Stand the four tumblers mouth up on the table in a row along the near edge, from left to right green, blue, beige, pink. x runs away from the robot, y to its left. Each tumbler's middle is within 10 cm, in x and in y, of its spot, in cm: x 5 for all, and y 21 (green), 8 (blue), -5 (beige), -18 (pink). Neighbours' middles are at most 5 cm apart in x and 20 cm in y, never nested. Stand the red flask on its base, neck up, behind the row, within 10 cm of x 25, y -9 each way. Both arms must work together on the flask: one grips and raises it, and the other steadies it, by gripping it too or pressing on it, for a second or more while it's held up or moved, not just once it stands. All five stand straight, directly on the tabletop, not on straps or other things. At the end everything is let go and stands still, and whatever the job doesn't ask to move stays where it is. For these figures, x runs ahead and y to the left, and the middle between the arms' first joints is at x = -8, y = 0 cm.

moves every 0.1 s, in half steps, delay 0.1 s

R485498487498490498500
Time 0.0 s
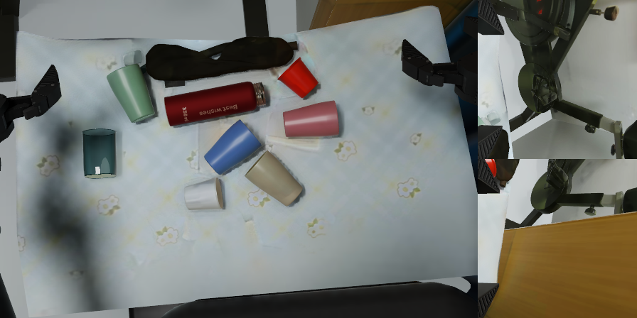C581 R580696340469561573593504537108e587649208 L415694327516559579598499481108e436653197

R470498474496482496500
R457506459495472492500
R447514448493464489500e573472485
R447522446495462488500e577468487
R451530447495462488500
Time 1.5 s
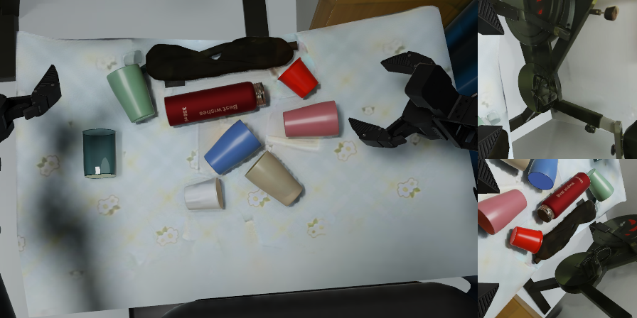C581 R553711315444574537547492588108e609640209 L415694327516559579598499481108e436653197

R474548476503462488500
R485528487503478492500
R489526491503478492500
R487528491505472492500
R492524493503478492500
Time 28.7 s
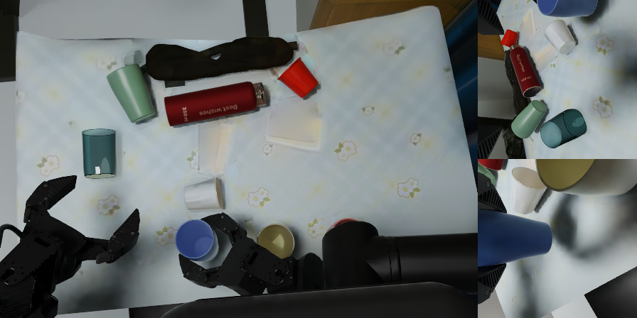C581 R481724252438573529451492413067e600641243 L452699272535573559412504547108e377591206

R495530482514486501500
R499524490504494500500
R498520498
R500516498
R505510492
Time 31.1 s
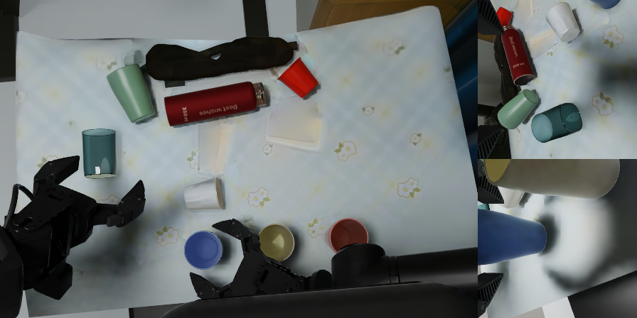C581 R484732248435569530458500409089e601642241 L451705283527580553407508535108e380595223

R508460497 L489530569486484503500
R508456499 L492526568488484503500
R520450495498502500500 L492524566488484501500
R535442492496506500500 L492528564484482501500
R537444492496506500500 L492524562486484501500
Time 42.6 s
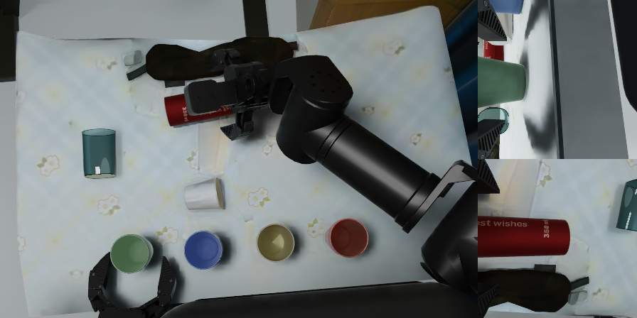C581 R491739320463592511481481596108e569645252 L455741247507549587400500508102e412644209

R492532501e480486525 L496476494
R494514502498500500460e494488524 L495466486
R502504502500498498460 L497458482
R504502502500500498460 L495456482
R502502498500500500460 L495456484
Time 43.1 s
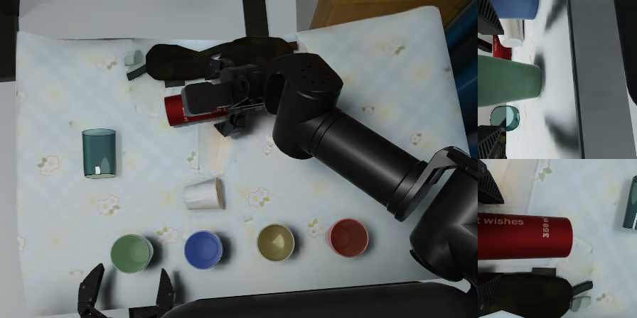C581 R489744321463592510481482596081e566643256 L454734244507549587400500509108e406640210

R500502500500500500460 L493456486
R500502498500500500460e507494512 L493454486
R504488496500500500460e521494511 L493452491
R510476495500500498460 L492452495e467466488
R511454493502490494460 L492452503e465464488
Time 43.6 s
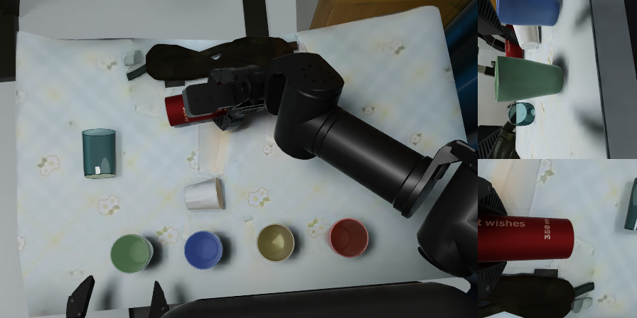C581 R490743320464593510481482597060e568642257 L453723240508549587400500509108e399634209

R511440487503478488490 L489450509
R515432489505472484490 L493450514
R519430491507470482490 L497450514
R510458495505482490490 L499468508
R500484500502494498490 L498488504
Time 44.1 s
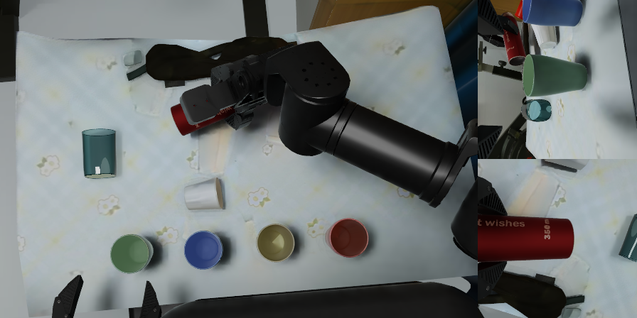C581 R495729317474596506461484591060e577640260 L451712241508549587400500509108e392626208

L498498504
L498498504
L498498504
L498498504
hold
hold
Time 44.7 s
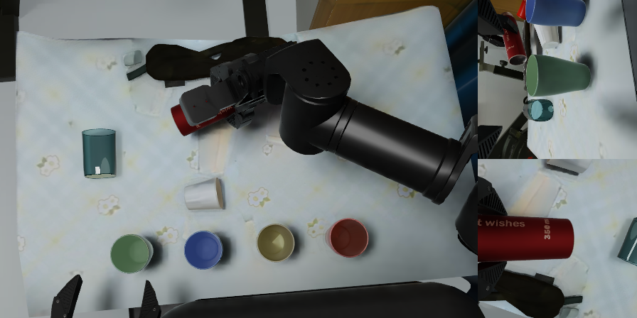C581 R495728317474596506459483590060e578639261 L451711241507549587400500509108e391625208

hold
R504496498510496499490 L511494511500504500500
R510490497518494495490 L523492520500506500500
R515488485526488494490 L534486530500512498500
R515488481530482494490 L544484537500516498500
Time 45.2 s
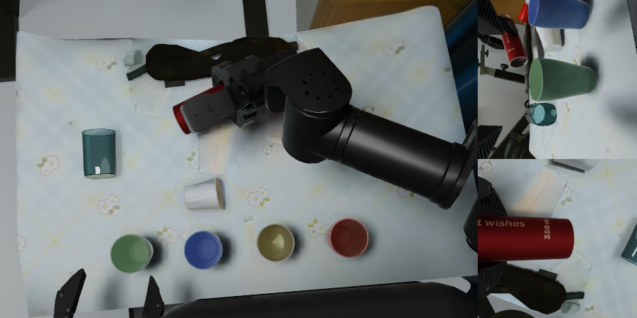C581 R496726318476596515456475587060e581639260 L454710244511549587401500512108e391624209

R518488477530480494490 L543480541500516500500
R519486479529478492490 L545480541500518500500
R521482479529476492490 L543478541500518500500
R521480481528474494490 L543478541502518500500
R523482479524472494490 L545478541502518500500
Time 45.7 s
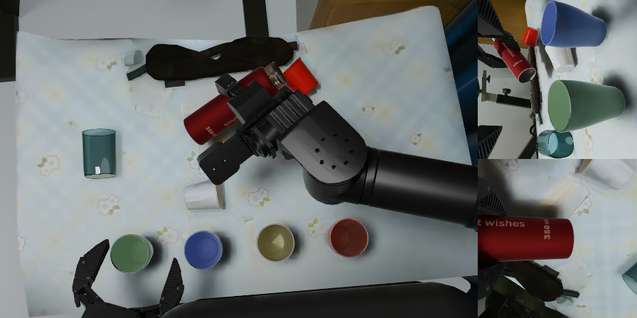C581 R501721315476590537440457567060e592638256 L465705253524549584404500528108e388620214

R523482479525472492490 L545480541500518500500
R523480483525472492490 L545478543500518498500
R521480483523470491490 L543476545500516498500e493488510
R523480483523468491490 L541476545502516500500e495488510
R523480485523468491490 L543474543502518500500
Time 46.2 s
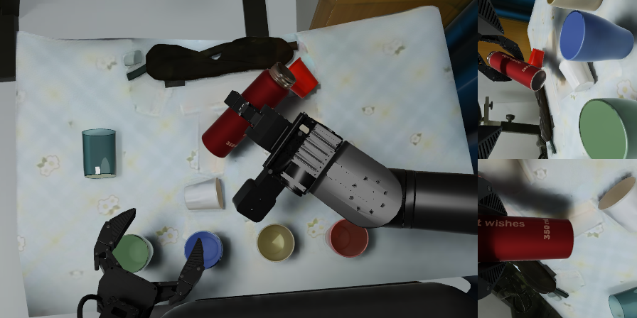C581 R506716311471582549423449538060e604633254 L477701263538549578410500543108e387617218

R523482485521468491490 L545476543500518500500
R521482487521468491490 L545476545500518500500
R521484489521468489490 L547476545502520498500
R521486487521470489490 L547476543502520498500
R521486489521470489490 L545476543502520500500
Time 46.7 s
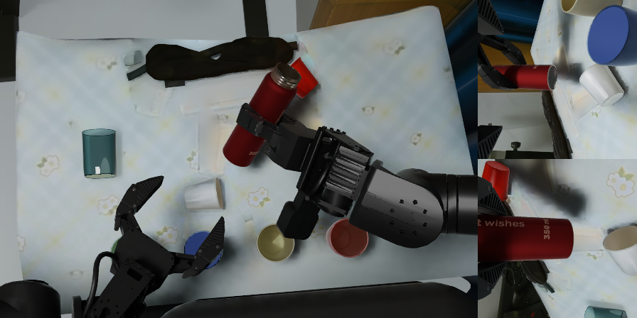C581 R511711307462575555412452505060e614626255 L488696273550550571418500558108e387615224

R519488489519468489490 L547474543502520500500
R519488491521468489490 L543476541502522498500
R519488491523470491490 L542478539502522498500
R519494489523470491490 L538484539502520500500
R517496489523470489490 L538484537502520500500
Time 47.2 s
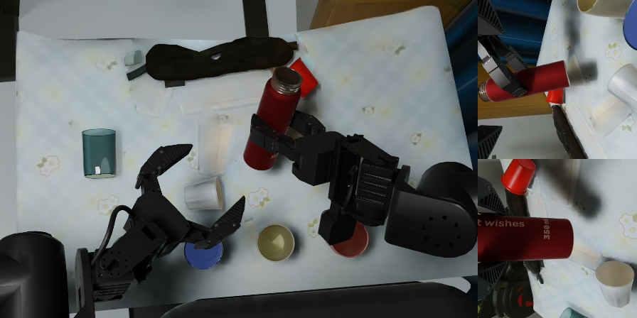C581 R515708304452567556412461471060e620619254 L499691282563550560431501572108e388613231

R516496493523472489490 L534486532502520500500
R516498495523472491490 L532486530502520500500
R516500495524472494490 L528490528500520500500
R516502495526474494490 L526490528500522500500
R514504495528474496490 L524492526502522502500e509500519
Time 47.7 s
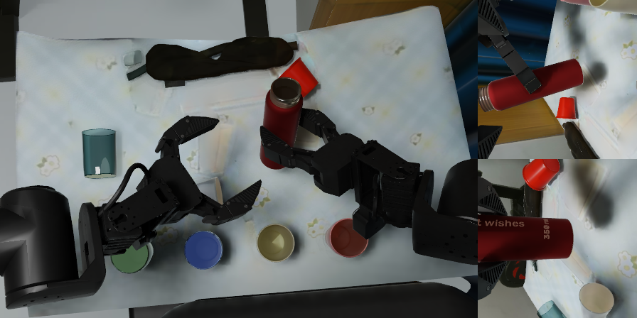C581 R518706302441558556422477442060e624615253 L507688288573550547446501584108e390612239

R512504495528474498490 L523494524502520502500e511502517
R514510493528476500490 L523496520500520500500
R512512493528478502490 L521498517500520500500
R508512495516488501490 L511498515502510500500
R502510494508492501490 L511500511502504500500
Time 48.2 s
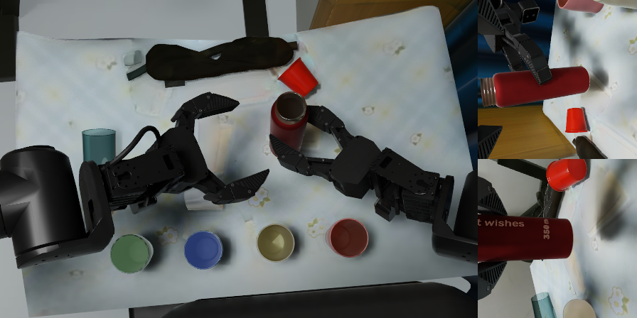C581 R521707301430545555436494423060e625616251 L512687292580550533461500592108e393611244

R498504496508492503490 L516504507
R500508496508494505490e495516488 L518504507500504500500
R500510496508494505490e495518488 L514504507500504500500
R500508496508494503490 L513502509500504500500
R502506498508494503490 L513502509
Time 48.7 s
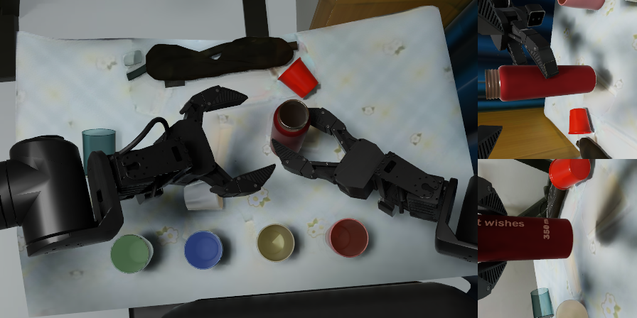C581 R521708300425539554441498419060e624618249 L515688294581550531464500593108e395612246

R500504498506496502490 L512502507500504500500
R498504498 L506502502
hold
hold
hold
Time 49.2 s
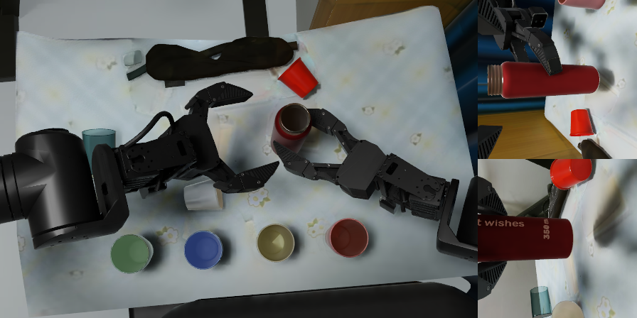C581 R521709300424537553443500418060e623620249 L517688295581550530466500594108e397613248

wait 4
L524514508
L547528517
L551530517
L539528515
L523518510
L514512505
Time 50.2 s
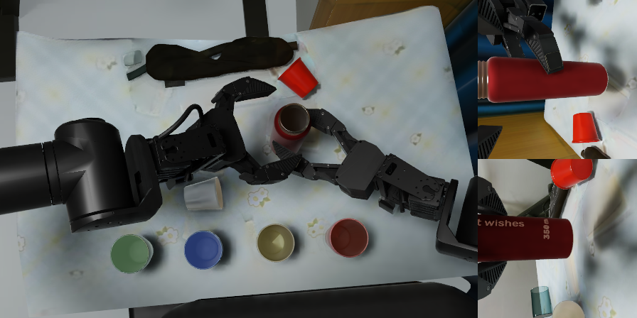C581 R521709300423536553443500418060e623620249 L526694299582550530466500594108e404618254

L506506502500498500460
L502502500498498500460
L500502498498500500460
L500500498500500500460
L500500500500500500460
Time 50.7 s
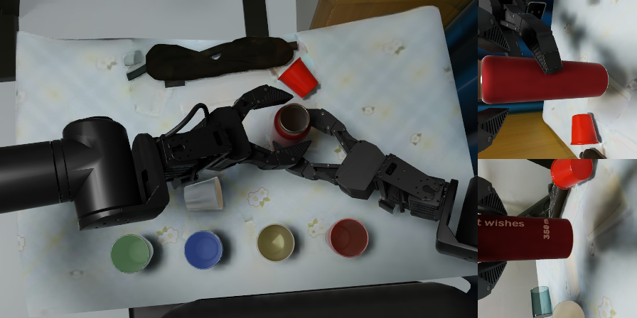C581 R521709300423536553443500418060e623620249 L528695299581550530466500594069e406619254

L500500498500500500460
L500500500500500500460
L500500500500500500460
L500500500500500500460
hold
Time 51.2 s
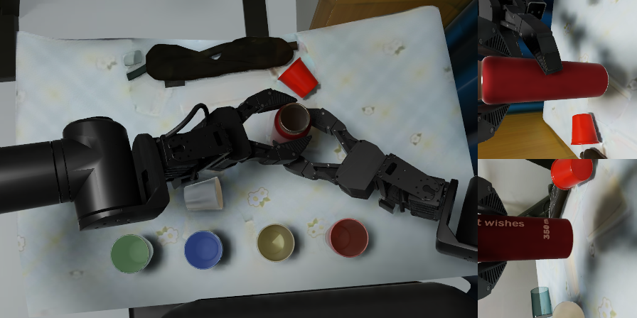C581 R521709300424536553443501418060e623620249 L528695299581550530466500594059e406619254

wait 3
R500504500 L500506500
R500510500 L500510500
R500518500 L500518500
R500522500 L500522500
R500524498 L500526498
R500526498 L500526498
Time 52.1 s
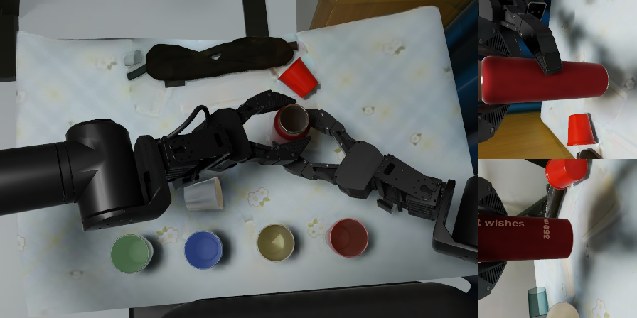C581 R521712301424536553443501418060e621622249 L528698300581550530465500594059e407621254

R500526498 L500526500
R500526500 L498526500
R500526500 L498526500
R500526498 L500526498
R500524498 L500524498
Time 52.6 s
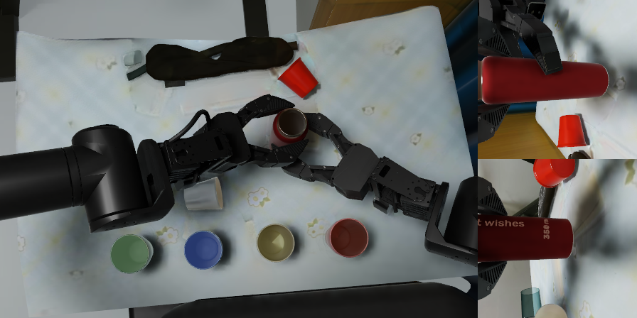C581 R521718301423536553443500418060e617626249 L528704300581550530465500594059e409623254

R500520498 L500522500
R500514500 L500514500
R500512500 L500514500
R500514500 L498514500
R500512498 L498512500
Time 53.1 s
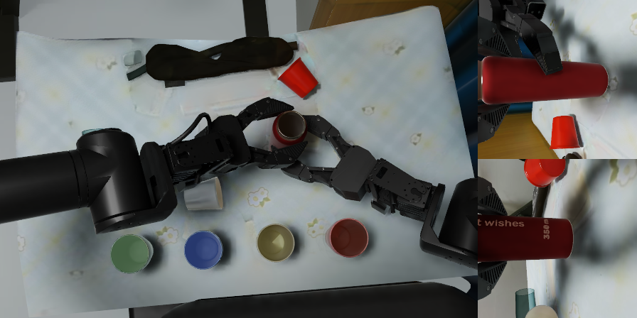C581 R521723301424536553443501418060e614629248 L528708299581550530465500594059e411625253

R500510498 L500512500
R500512500 L500512500
R500508500 L498508500
R498506498 L498506498
R498506496 L498506498
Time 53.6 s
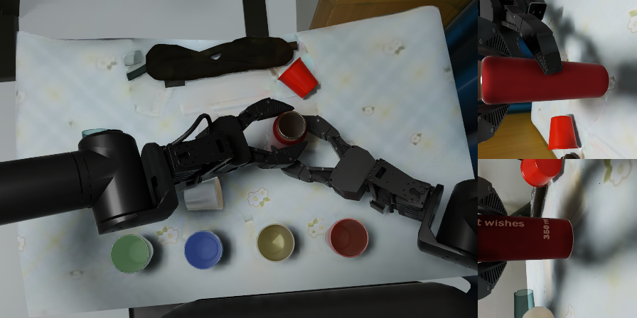C581 R521724301423536553443501418060e613631248 L528709300582549530466500594059e412626253

R498506496 L498506498
R498506496 L498506498
R498506496 L498506498
R498506496 L498506498
R498506496 L498506498
R498504496498500500531 L498506498500500500540
R498504496498500500531 L498504498500500500540
R500502496498500500528 L498500496500500502540
R506498500500500498514 L500494498500500500531
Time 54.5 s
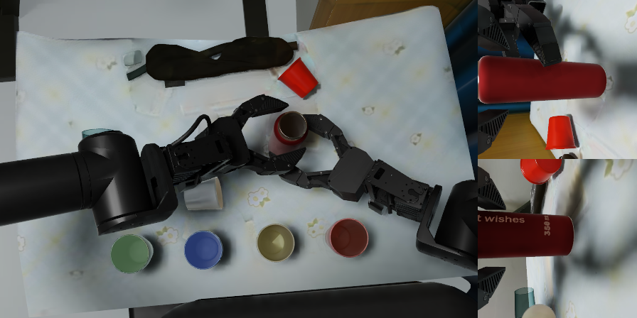C581 R520724300423535553443500418081e613630248 L528710299581550530466500594085e411626253

R525482488 L494466500500500500516
R546470477 L486442499500500500507
R571456463 L478408499
R581442453 L468392494
R581432451 L466384496
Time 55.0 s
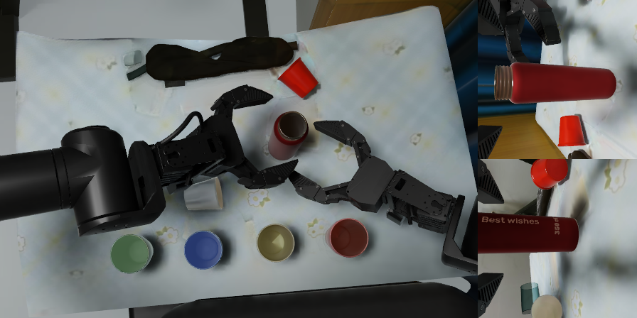C581 R529716294423536553444500417090e621624245 L524698297581551529466501594109e405620253

R573426455 L470382496
R544452477 L484426501
R518484497 L496470504
R502496504
R504498504
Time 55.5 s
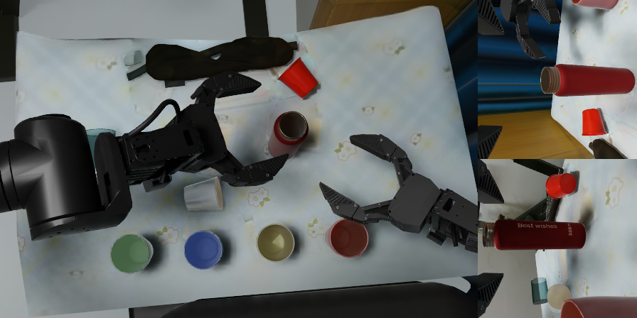C581 R540706286423536553444500417090e632611241 L519681297581550530466500594109e396610250

R504498504
R504498504
R504500504
hold
hold
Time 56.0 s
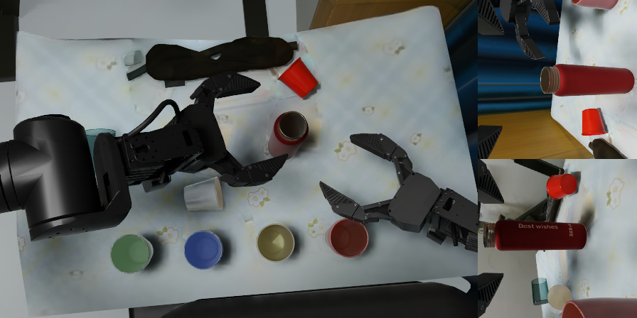C581 R540706287423536553443500418090e632611241 L519681297581550530466500594109e396610250

hold
hold
hold
hold
hold
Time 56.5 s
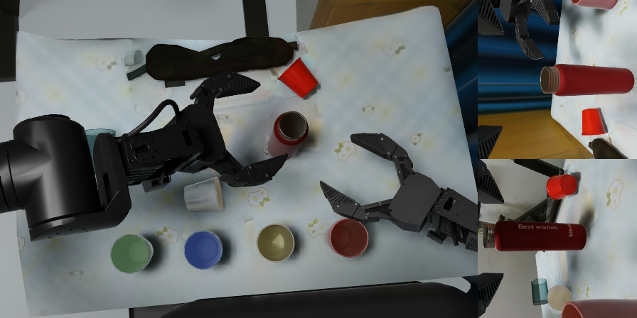C581 R540706287423536553443500418090e632611241 L519681297581550530466500594108e396610250

hold
hold
hold
hold
hold
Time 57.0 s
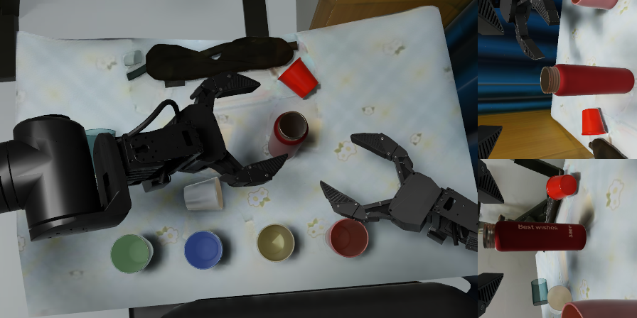C581 R540706287423536553443500418090e632611241 L519681297581550530466500594108e396610250

done
